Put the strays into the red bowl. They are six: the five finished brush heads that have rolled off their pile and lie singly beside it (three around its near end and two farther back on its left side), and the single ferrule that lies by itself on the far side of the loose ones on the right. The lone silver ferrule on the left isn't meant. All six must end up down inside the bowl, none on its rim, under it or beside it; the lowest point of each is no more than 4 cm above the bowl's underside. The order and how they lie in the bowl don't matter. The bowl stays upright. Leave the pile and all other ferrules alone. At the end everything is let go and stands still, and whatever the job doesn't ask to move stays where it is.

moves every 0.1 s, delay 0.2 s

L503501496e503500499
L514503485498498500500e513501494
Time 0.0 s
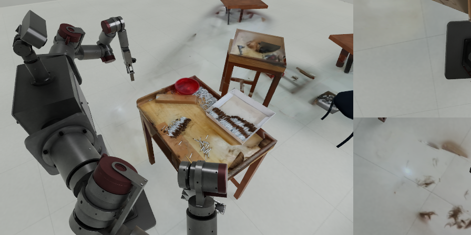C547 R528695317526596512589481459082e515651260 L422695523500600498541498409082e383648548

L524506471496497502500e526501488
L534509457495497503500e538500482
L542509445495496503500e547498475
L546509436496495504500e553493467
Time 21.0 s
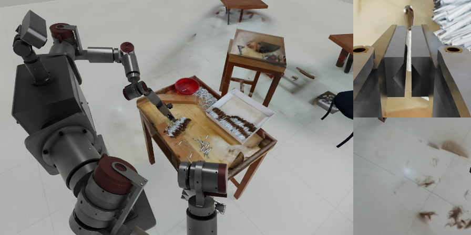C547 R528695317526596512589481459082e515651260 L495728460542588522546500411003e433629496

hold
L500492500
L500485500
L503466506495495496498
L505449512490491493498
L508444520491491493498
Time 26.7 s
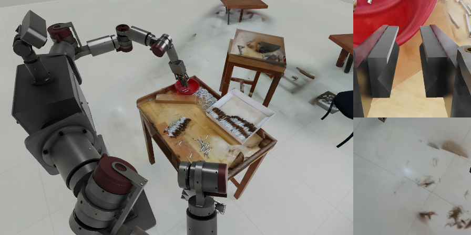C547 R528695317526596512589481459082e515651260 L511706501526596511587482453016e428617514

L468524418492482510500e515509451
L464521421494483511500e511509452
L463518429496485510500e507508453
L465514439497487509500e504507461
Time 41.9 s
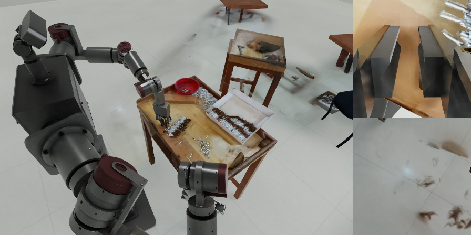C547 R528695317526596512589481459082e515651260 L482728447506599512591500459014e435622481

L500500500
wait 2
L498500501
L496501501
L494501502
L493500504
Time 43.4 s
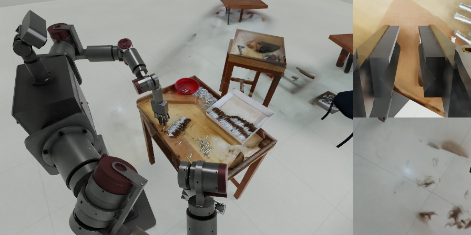C547 R528695317526596512589481459082e515651260 L481723448506599512591500459014e435619484

hold
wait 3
L499506499500498501500e500504495
L498516497500495501500e499510491
L496518496501495500500e499512491
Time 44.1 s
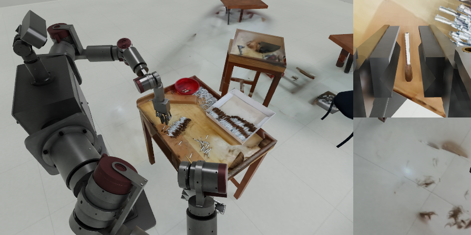C547 R528695317526596512589481459082e515651260 L482723448506599512592500460014e435619482

L497510498e499507496
L499503499
hold
hold
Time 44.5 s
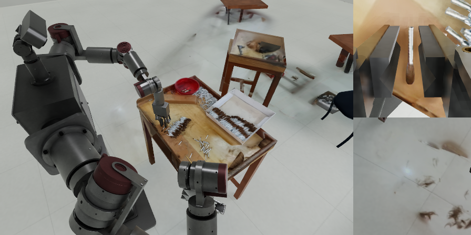C547 R528695317526596512589481459082e515651260 L480727446504599513593501464014e435622480

hold
L500501500
L500502500499500500500
L501502500
L501502500
L500502500
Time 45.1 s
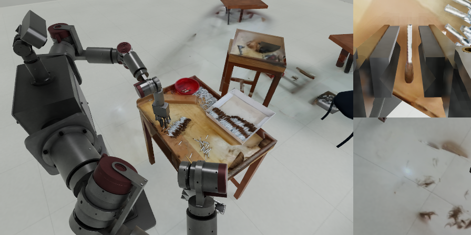C547 R528695317526596512589481459082e515651260 L480728446504599513593500464014e435622480

hold
L500502500
L500502501
L500502500
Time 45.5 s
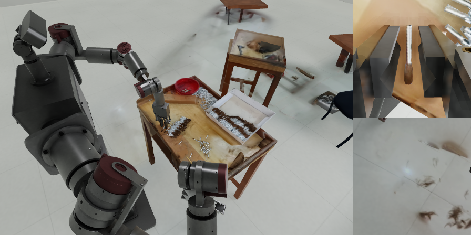C547 R528695317526596512589481459082e515651260 L480729446504599512593500464014e435622480

L501502500
L500502500
L500500500
hold
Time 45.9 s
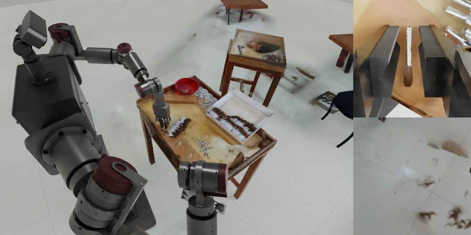C547 R528695317526596512589481459082e515651260 L480729446504599512593500464015e435623480

hold
L500499500
L499498500
hold
L500499500500500500485
L501499500500500500485
L500500500500500500493
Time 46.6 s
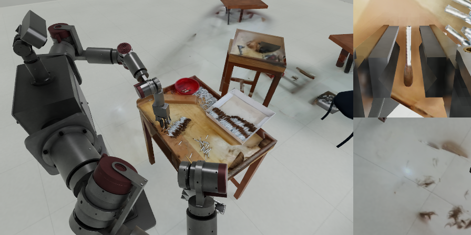C547 R528695317526596512589481459082e515651260 L480729446504599513593500464007e435623480

hold
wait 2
L500492500
L500485500
L504465506502506496498
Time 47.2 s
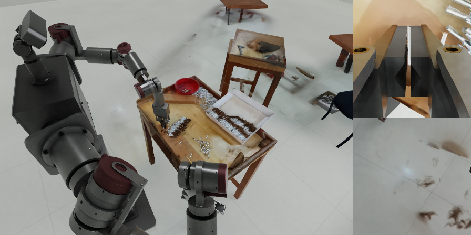C547 R528695317526596512589481459082e515651260 L480728446505599513593500463003e435620481

L507449512504512492498
L512443519504514490498
L513445522504514490498
L509467515503507493498
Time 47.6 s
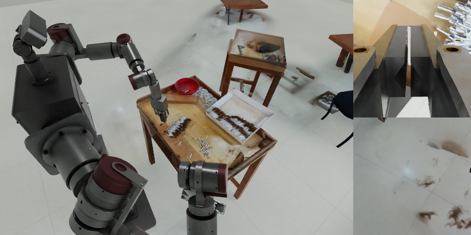C547 R528695317526596512589481459082e515651260 L481711449514598515587495450003e435611487

L504490505
hold
hold
hold
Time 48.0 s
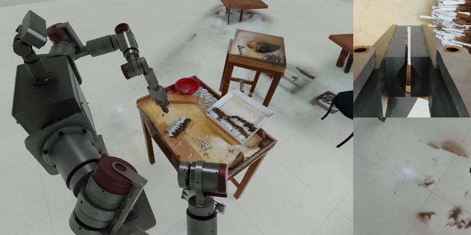C547 R528695317526596512589481459082e515651260 L484702453522596517583491445003e434604493

L503500503499501500498e500500503
L510500509499502500498e499501510
L521500519498503498498e498503517
L530501529497505497498e496504527
L536500542497506496498e493506534
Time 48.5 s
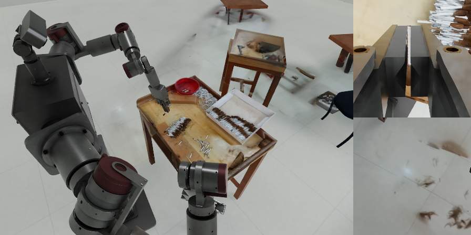C547 R528695317526596512589481459082e515651260 L488702456523596514581489442003e433605497

L540500553498506495498e490507538
L539501563500506494498e487507540
L537500572501506493498e484508541
L533500581503507492498e480508543
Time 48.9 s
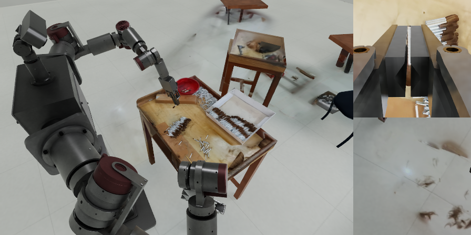C547 R528695317526596512589481459082e515651260 L504702476531595509572482433003e429607511

L526500584505506493498e478508540
L519500583506505494498e478508536
L512500577506505494498e478507531
L506500567506504495498e480505527
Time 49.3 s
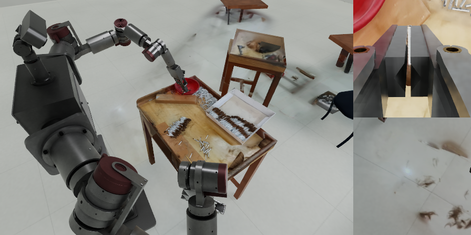C547 R528695317526596512589481459082e515651260 L517702513544589511560480422003e421610527

L502500552505502497498e485504519
L500500531503501499498e491503510
L499500513e496501505
L499501503
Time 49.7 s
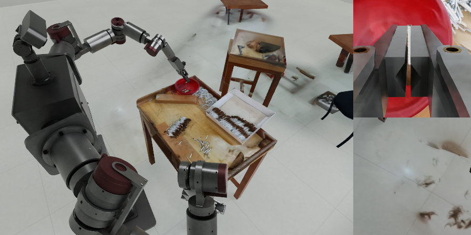C547 R528695317526596512589481459082e515651260 L518702530547587515556483419003e416612534

hold
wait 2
L502517498e502509498
L503549493e507525492
L500558490e508529490
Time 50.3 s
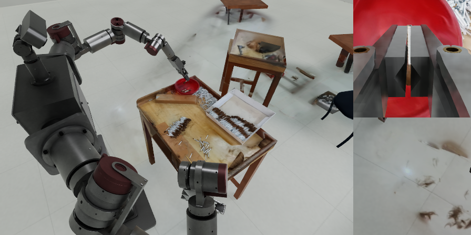C547 R528695317526596512589481459082e515651260 L518704532548587515557483419003e416614534

L497534492e504517494
L498510497
hold
hold
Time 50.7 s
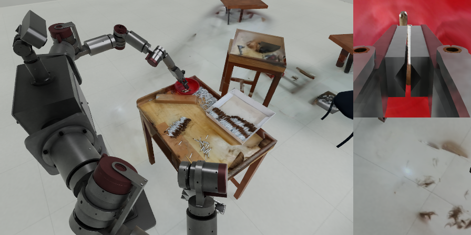C547 R528695317526596512589481459082e515651260 L518719529547587515557484419003e418621532

hold
L500499500500500499514
L501499500500500499513
L499479497499498503510
L497458495498495506500
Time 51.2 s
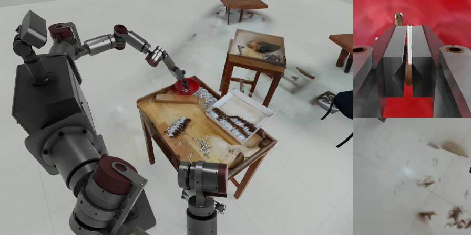C547 R528695317526596512589481459082e515651260 L518717529546587516557484419013e419618530

L497446486496492508500
L496445480495490511500
L499466484497494507500
L502488490
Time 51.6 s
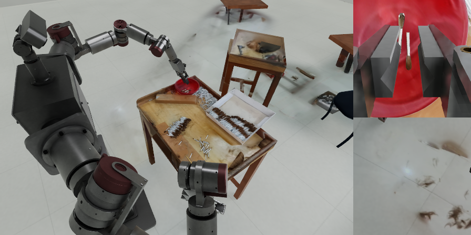C547 R528695317526596512589481459082e515651260 L515700526533593516567488426014e422612526

hold
hold
hold
L500502494e501501499
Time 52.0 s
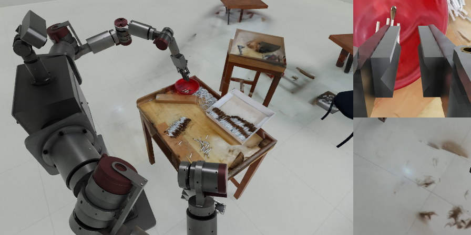C547 R528695317526596512589481459082e515651260 L516697523532593515568488427014e426608519

L499507474498499501500e506502489
L496514448497498503500e512503476
L490519424496497505500e517505463
L482523408496497507500e518506453
L473526401497496508500e517508446
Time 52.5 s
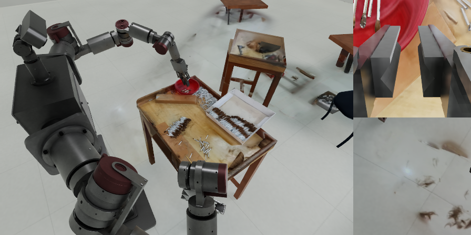C547 R528695317526596512589481459082e515651260 L513703499527596512572488432014e430610509

L464527399498496509500e513509442
L457526404499497509500e509509443
L454523415500497507500e504509448
L456519430501498506500e500507457
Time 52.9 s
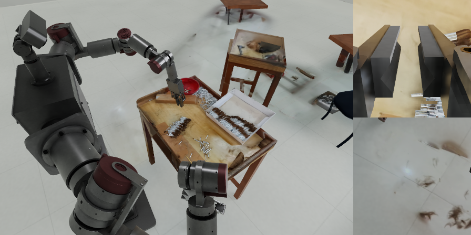C547 R528695317526596512589481459082e515651260 L500712464515598510578494438014e434612491

L463514448501499505500e498506465
L477508469e498504480
L491504488e499501493
L498501498
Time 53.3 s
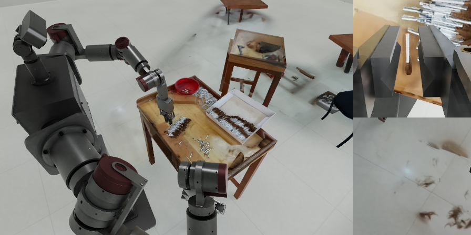C547 R528695317526596512589481459082e515651260 L486718442508599511581500441014e435615477

hold
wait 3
L498509503e500504502
L494525506e501512507
L492528507e501514508
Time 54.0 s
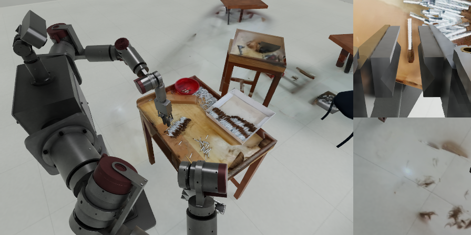C547 R528695317526596512589481459082e515651260 L485719441508599511580500440014e435616476

L494516504e500508504
L498504502
hold
hold
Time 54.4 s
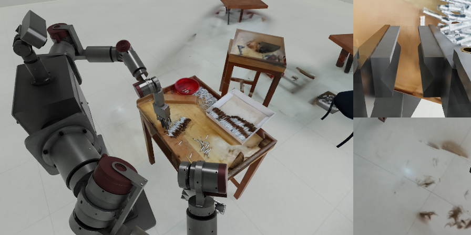C547 R528695317526596512589481459082e515651260 L482727443508599511580500440014e435619478

hold
L501501501500499500500
L501502501
hold
L500502500
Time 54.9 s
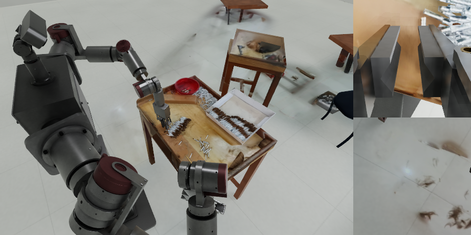C547 R528695317526596512589481459082e515651260 L483727443508599511581500441014e435619478

L500502500
hold
L499502500
L499502500
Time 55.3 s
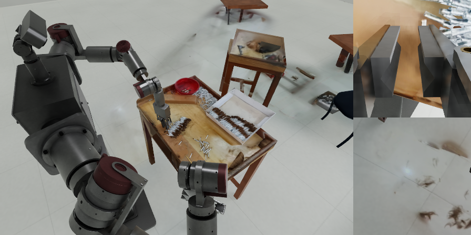C547 R528695317526596512589481459082e515651260 L483727444508599511581500441014e435619478

L500502500
L500502500
L500502500
L500502500
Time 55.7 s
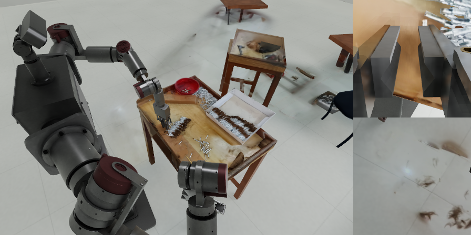C547 R528695317526596512589481459082e515651260 L483728444508599511581500441014e435620478

L500502500
L500502499
L500500500
L500500500
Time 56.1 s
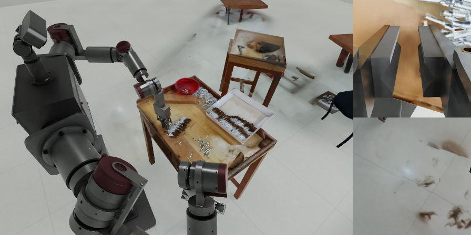C547 R528695317526596512589481459082e515651260 L483728444508599511581500441014e435620478

L501499500
L499499500
hold
hold
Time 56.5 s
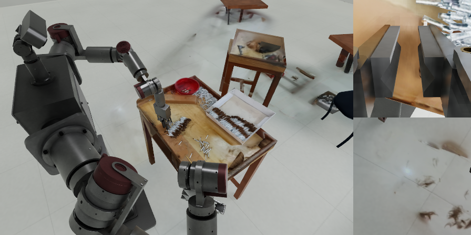C547 R528695317526596512589481459082e515651260 L483728444508599511581500441014e435620478

L499500500
L497500501
L496500503
L495500505
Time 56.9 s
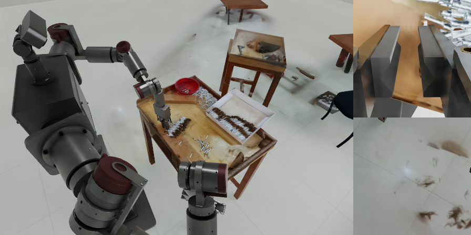C547 R528695317526596512589481459082e515651260 L483728444508599511581500441014e435620479

L495500505
L496500504
L499495502
L500491501
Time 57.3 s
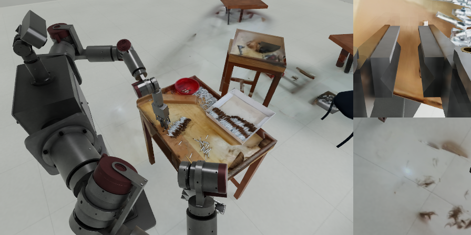C547 R528695317526596512589481459082e515651260 L481728445508599511581500441014e435618481

L506485497
L511481493
L507488494
L502496497
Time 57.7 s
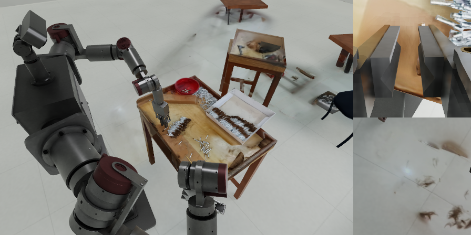C547 R528695317526596512589481459082e515651260 L483723445508599511581500441014e435617481

hold
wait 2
L499506499500501500500e500503499
L498516498500503500500e500510498
L498519499500504500500e499512498
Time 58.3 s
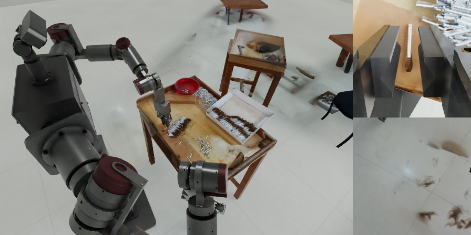C547 R528695317526596512589481459082e515651260 L483722444508599511581500441014e435617479

L498511499e500507498
L499503500
hold
hold
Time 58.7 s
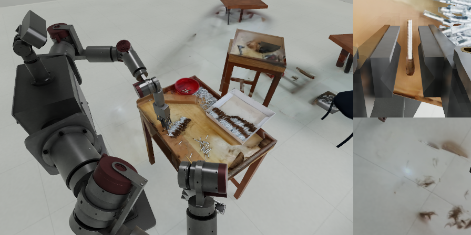C547 R528695317526596512589481459082e515651260 L483727443508599511579500438014e435619479

hold
L501501500
L501502500500499501500
hold
L499502500
hold
L500502500
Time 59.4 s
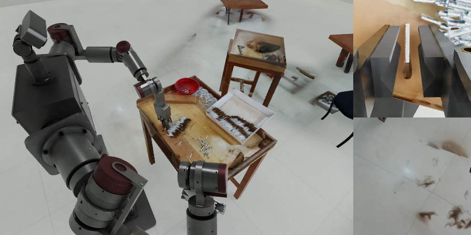C547 R528695317526596512589481459082e515651260 L483728444508599511579500439014e435620478

L500502500
L500502500
hold
L500502500
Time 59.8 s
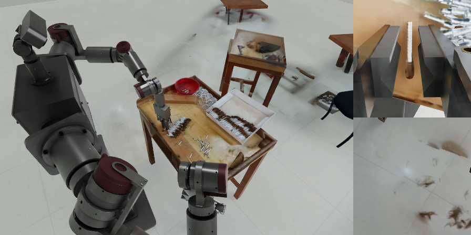C547 R528695317526596512589481459082e515651260 L483729444508599511579501439014e435620478

L500502500
L500502500
L500500500
hold
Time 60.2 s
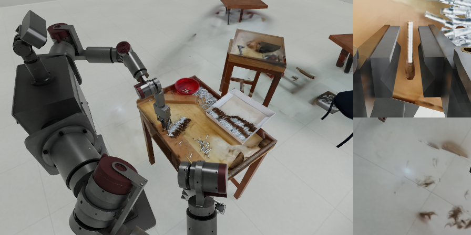C547 R528695317526596512589481459082e515651260 L483729444507599511579501439014e435620478

L500499500
L500498500
hold
L500500500500500500486
L500500500500500500486
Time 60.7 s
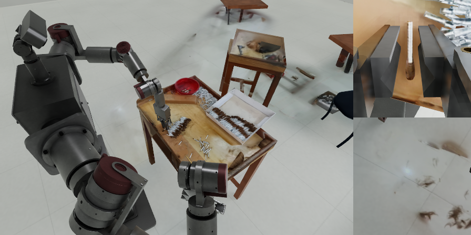C547 R528695317526596512589481459082e515651260 L483729444508599511579501438014e435620478

L500500501500500500494
hold
hold
hold
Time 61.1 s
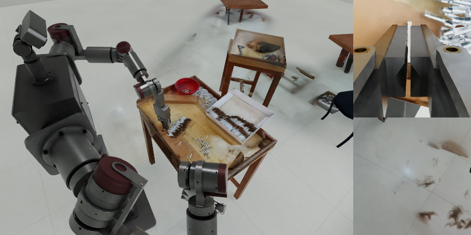C547 R528695317526596512589481459082e515651260 L483728444508599511579501438002e435618479

L500493500
L500485500
L504465506502504494498
L507448512504508488498
L510444517505511486498
L513444521505511485498
